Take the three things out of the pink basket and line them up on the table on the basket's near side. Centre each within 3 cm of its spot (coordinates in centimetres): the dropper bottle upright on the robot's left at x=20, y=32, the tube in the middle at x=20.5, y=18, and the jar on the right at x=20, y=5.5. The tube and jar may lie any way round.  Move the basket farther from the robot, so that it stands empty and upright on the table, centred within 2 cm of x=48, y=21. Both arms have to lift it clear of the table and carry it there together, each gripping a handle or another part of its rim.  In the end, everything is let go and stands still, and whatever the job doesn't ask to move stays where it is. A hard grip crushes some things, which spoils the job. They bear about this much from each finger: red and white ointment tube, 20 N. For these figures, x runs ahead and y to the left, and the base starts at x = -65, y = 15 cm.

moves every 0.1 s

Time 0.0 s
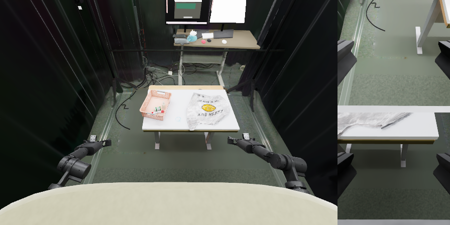C549 R603698371499569572600502500078e607639238 L395700370497569572600502501080e393639237 E500548

B505500499
R498502498 L502502498 B510500501
R498502498 L502502498 B515500502
R499501499 L501502498 B518500503
R499501499 L501502498 B519500503
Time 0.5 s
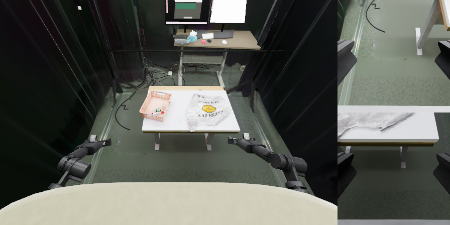C549 R600696372498569572600502501078e605637239 L393698370497569572600502502079e391638236 E500548

L501502499 B519500504
B519500504
B519500504
B519501504
B519501504
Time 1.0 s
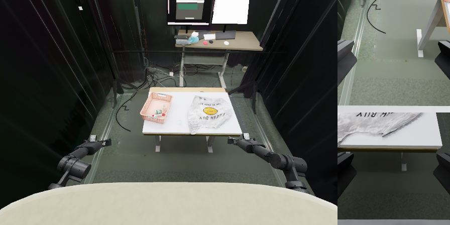C549 R604700371499569572600502500078e608641237 L397702371498569572600502501079e394641237 E500548

B519501504
B519501504
B519501504
B519501504
B519501504
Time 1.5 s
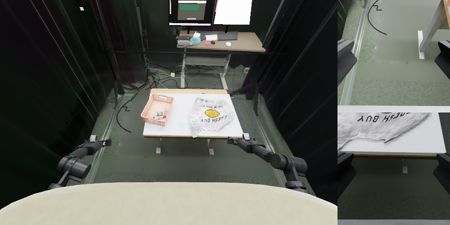C548 R605693374499569572600502500078e608634240 L397695374498569572600502501079e394634241 E500548

B519501504
B519501504
B518501504
B518500504
B518500504
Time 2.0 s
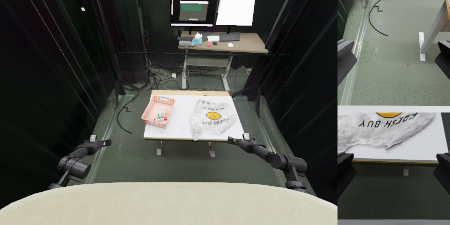C549 R605701368498569572600502501078e609642235 L397703366497569572600502502079e396642233 E500548

B519501504
B519501504
B519501504
B519501504
B519501505
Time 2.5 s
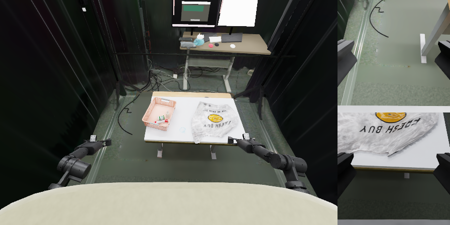C549 R599698372499569572600502499078e602639238 L392700372498569572600502500079e388640239 E500548

B519501505
B519501504
B519501504
B519501504
B519501504
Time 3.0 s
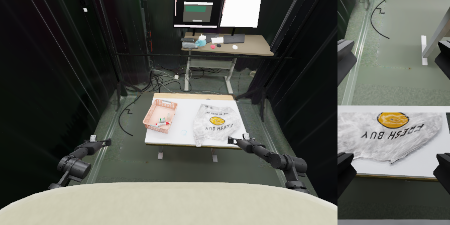C548 R601698373499569572600502500078e605639240 L394700372497569572600502501079e392639239 E500548

B519501504
B519501504
B519501504
B519501504
B519501504
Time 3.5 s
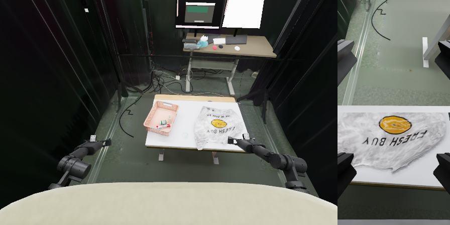C549 R605698370499569572600502500078e609639236 L398700370498569572600502501079e395639236 E500548

B519501504
B519500504
B519500504
B519501504
B519501504
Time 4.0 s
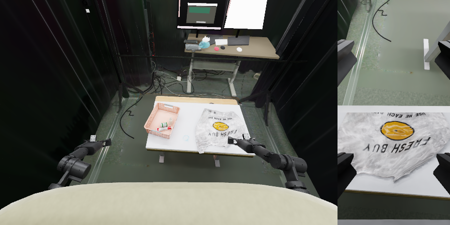C549 R601694370499569572600502500078e605635237 L394696369497569572600502501079e392635236 E500548

B519501504
B519501505
B518501504
B518501504
B519501504
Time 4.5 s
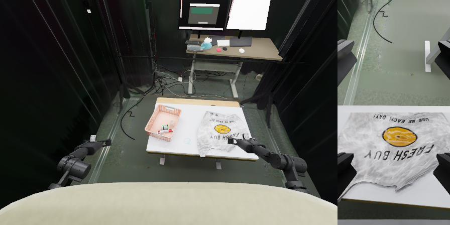C549 R601698371499569572600502499078e604639238 L394700372498569572600502500079e391639239 E500548

B519501504
B519501504
B519501504
B519501504
B519501504
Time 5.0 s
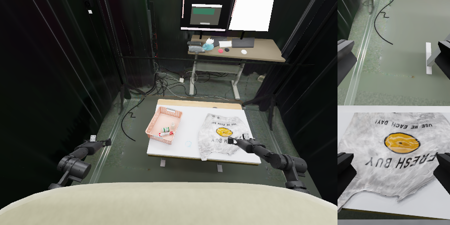C549 R599697372498569572600502501078e604638238 L392699368497569572600502502079e391638235 E500548

B519501504
B519501504
B519501504
B519501504
B519501504
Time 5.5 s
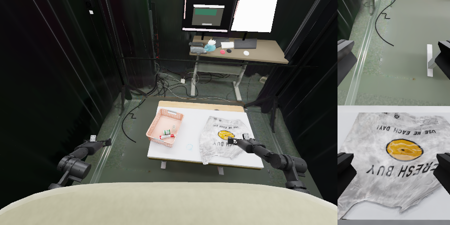C549 R600699372499569572600502500078e605640239 L393701371497569572600502501079e391640238 E500548

B519501504
B519501504
B519500504
B519500504
B519501504
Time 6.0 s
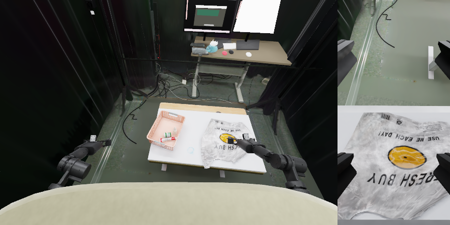C549 R604697372498569572600502501078e608638239 L396699370497569572600502502079e395638236 E500548

B519501504
B519501504
B519501504
B519501504
B519501504
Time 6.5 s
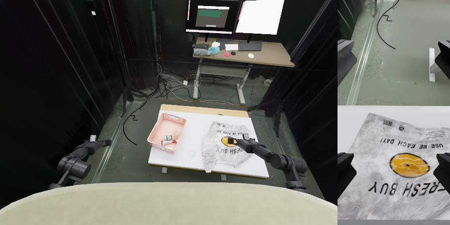C549 R604699369499569572600502499078e606640235 L396701370498569572600502500079e393641236 E500548

B519501504
B519501504
B519501505
B519501504
B519501504
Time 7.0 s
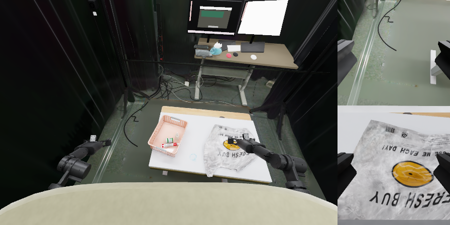C548 R603697374498569572600502501078e609638240 L396699370497569572600502502079e395638237 E500548

B519501504
B519501504
B518501504
B518501504
B518501504
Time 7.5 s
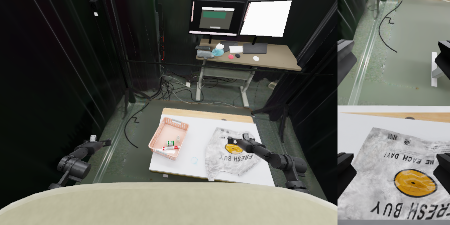C549 R598697373498569572600502501078e602638239 L391699371497569572600502502079e389638237 E500548

B519501504
B519501504
B519500504
B519500504
B519500504
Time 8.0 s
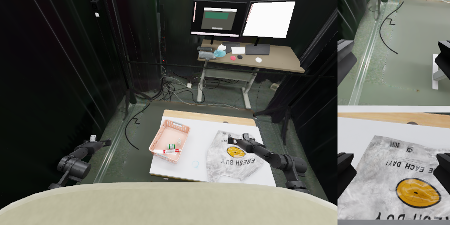C550 R602702370497569572600502502078e609643237 L395704365496569572600502503079e395643232 E500548

B519501504
B519501504
B519501504
B519501504
B519501504
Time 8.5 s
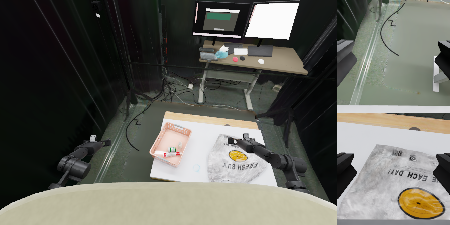C548 R601696372499569572600502500078e604637238 L394698372498569572600502501079e390637239 E500548

B519501504
B519501504
B519501504
B519501504
B519501504
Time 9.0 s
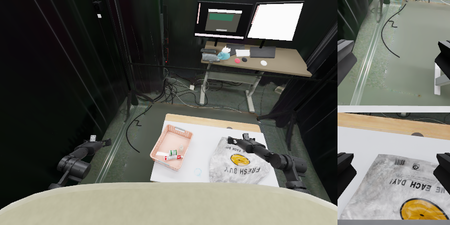C549 R601697371498569572600502500078e606638238 L394699370497569572600502502079e392639236 E500548

B519501505
B519501505
B519501504
B519501504
B519501504
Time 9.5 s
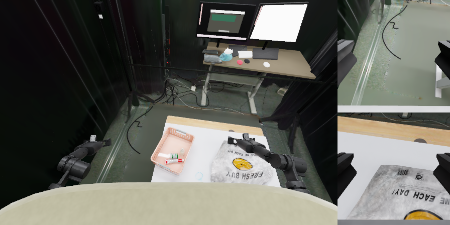C548 R601696373499569572600502500078e606638240 L394699372497569572600502501079e392638238 E500548

B519501504
B519501504
B519501504
B519501504
B519501504
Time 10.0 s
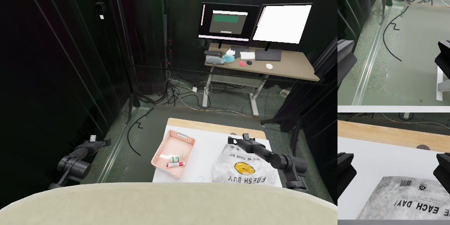C549 R604698371499569572600502500078e608639238 L396700370497569572600502501079e394639237 E500548

B519501504
B519501504
B519500504
B519500504
B519500504
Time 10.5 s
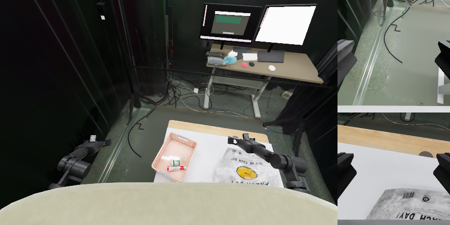C548 R602700371498569572600502501078e607641238 L395702369497569572600502502079e393641235 E500548

B519501504
B519501504
B519501504
B519501505
B519501504
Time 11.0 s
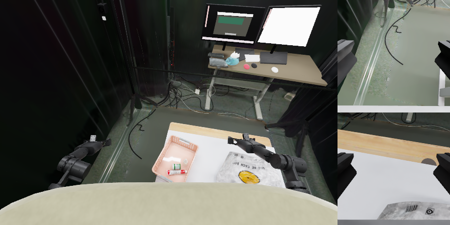C548 R600697374497569572600502502078e607638240 L393699369496569572600502503079e393638235 E500548

B519501504
B519501504
B519501504
B519501504
B519501504
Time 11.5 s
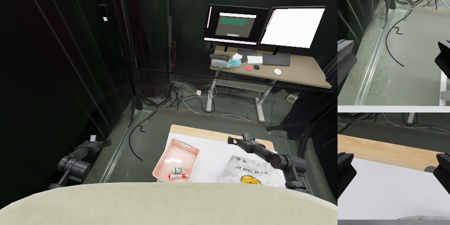C549 R605698372498569572600502501078e610639238 L398700369497569572600502502079e396639236 E500548

B519501504
B519501504
B519501504
B519501504
B519501504
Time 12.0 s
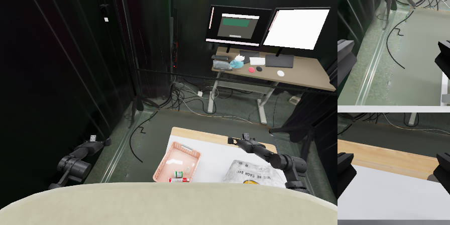C549 R601700376498569572600502501078e606642243 L394703374497569572600502502079e393642241 E500548

B519501505
B519501504
B519501504
B519500504
B519500504
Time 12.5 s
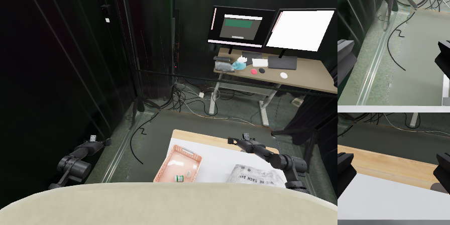C549 R603697371499569572600502500078e607638237 L396699370498569572600502501079e393638237 E500548

B519500504
B519501504
B519501504
B514501503
B509501502
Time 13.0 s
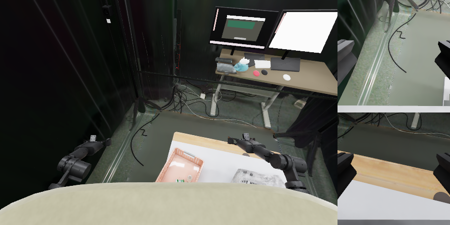C550 R602700373498569572600502501078e608641239 L395702370497569572600502502079e394641236 E500548

hold
hold
hold
hold
R496503496499500501500e498500499
R483513486496501503500e493501495
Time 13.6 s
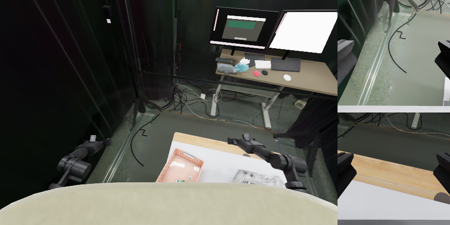C550 R601701371498570571600503501078e607641238 L395702369497569572600502502079e394641236 E500548

R467524471492502505500e486501489
R453532457489503507500e480501484
R443535446487505509500e475500479
R437533438485506510500e470498477
R435528433484507509500e468496475
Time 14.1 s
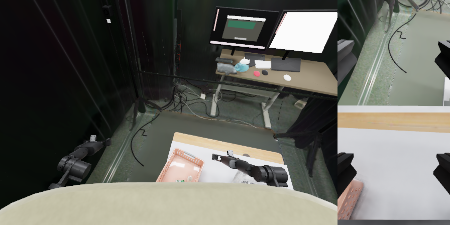C550 R574717345492584554598517489078e595640228 L395702369497569572600502502079e394641236 E500548

R436521432485509508500e467493475
R439513434486510508500e467491474
R444505439487511507500e468489476
R452499446488512506500e470488479
R460494454490511504500e474488482
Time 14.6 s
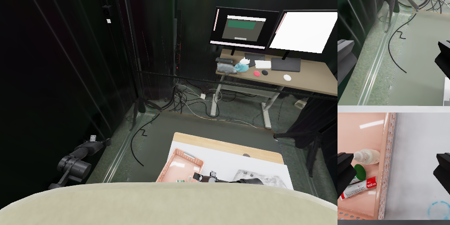C550 R546722313489593535590524464078e580636217 L395702369497569572600502502079e394641236 E500548

R469493463493509503500e479489485
R478493474495507502500e485491488
R488495485497505501500e491495494
R495497496e496498498
hold
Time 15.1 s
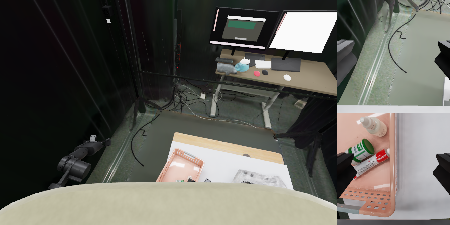C550 R538719303490595530586524454078e573633212 L395702369497569572600502502079e394641236 E500548

hold
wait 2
L521509495496503497500e503500503
L575531480487510491500e511501513
L636547456477519485500e521501524
L594529467484514490500e515501517
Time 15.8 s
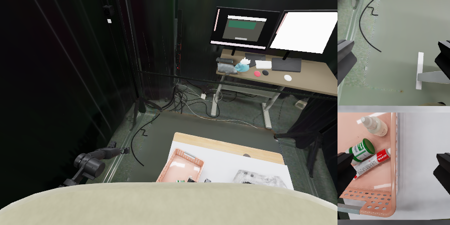C550 R538719303490595530585524454078e573633212 L430715359518581555598487486079e399641242 E500548

L604519451482518490500e518499520
L639518417475529489500e525498527
L594507441483520492500e518498518
L563498450488517495500e514497515
L554498451489516496500e512497513
